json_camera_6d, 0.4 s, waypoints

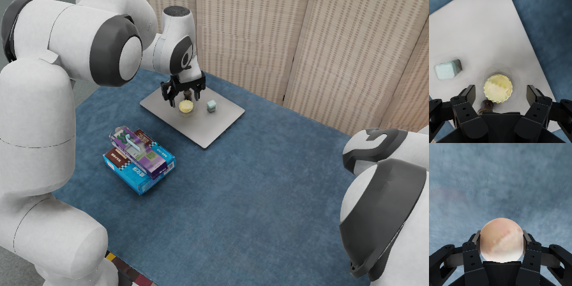R 378 167 958, -18 55 82, -39 72 -57, 50. L -96 -139 1208, 0 61 80, -93 30 -23, 72. Camera 943, 0 -61 -79
{"right": {"position": [0.378, 0.167, 0.958], "rotation": [0.905, 0.416, -0.084, -0.386, 0.723, -0.572], "gripper": 0.050}, "left": {"position": [-0.096, -0.139, 1.208], "rotation": [0.376, 0.738, -0.560, -0.926, 0.298, -0.230], "gripper": 0.072}}

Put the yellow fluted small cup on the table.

{"right": {"position": [0.320, 0.207, 0.930], "rotation": [0.907, 0.410, -0.102, -0.392, 0.730, -0.560], "gripper": 0.044}, "left": {"position": [-0.095, -0.128, 1.234], "rotation": [0.367, 0.739, -0.565, -0.930, 0.292, -0.222], "gripper": 0.072}}
